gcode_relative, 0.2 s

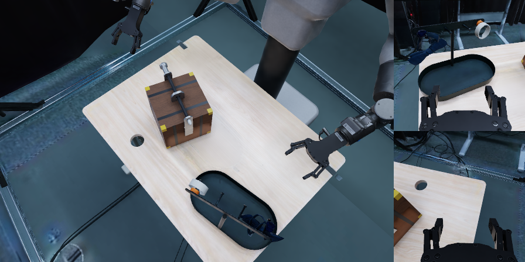R 468 -331 191, 78 22 -59, 27 -96 -1, 72. L 361 338 186, 93 -24 -29, -24 -97 1, 72. Camera 731 332 879, -30 -33 -90, -74 67 0

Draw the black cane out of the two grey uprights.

T1 G91 G1 X-3.0 Y11.2 Z2.8 A0.1 B0.0 C3.6 S62.8
